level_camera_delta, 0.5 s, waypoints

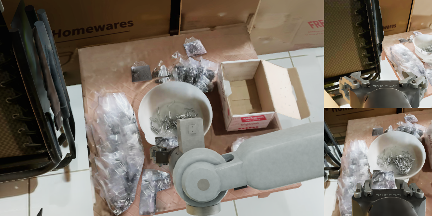R 13 900 324, -19 86 48, 98 13 15, 56. L -294 829 174, 8 58 81, 99 3 -12, 102. Camera 1033, 0 90 43, 100 0 0

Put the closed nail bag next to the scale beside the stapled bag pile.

R504492702507489489479
